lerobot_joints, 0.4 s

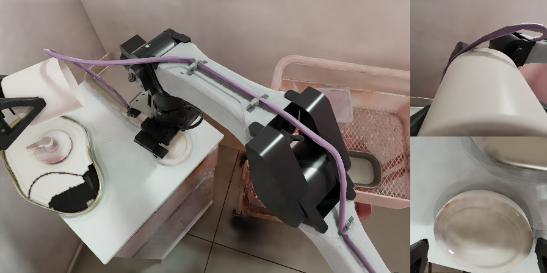R joints 44 146 128 -75 -9 -14, 323 43 29, -15 8 -99, 83 -52 -17, 89. L joints 14 79 25 53 76 -31, 309 220 237, 47 -88 0, -76 -40 52, 79. Camera 83 -38 607, 40 1 -92, 2 -100 -1
{"right_j1.pos": 44.3, "right_j2.pos": 145.8, "right_j3.pos": 127.6, "right_j4.pos": -74.9, "right_j5.pos": -9.3, "right_j6.pos": -13.9, "right_grip.pos": 99, "left_j1.pos": 14.2, "left_j2.pos": 79.0, "left_j3.pos": 25.4, "left_j4.pos": 53.4, "left_j5.pos": 76.1, "left_j6.pos": -30.9, "left_grip.pos": 88}

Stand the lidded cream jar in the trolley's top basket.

{"right_j1.pos": 44.1, "right_j2.pos": 145.7, "right_j3.pos": 126.1, "right_j4.pos": -73.5, "right_j5.pos": -9.3, "right_j6.pos": -12.8, "right_grip.pos": 100, "left_j1.pos": 14.2, "left_j2.pos": 79.0, "left_j3.pos": 25.4, "left_j4.pos": 53.5, "left_j5.pos": 76.1, "left_j6.pos": -31.0, "left_grip.pos": 69}
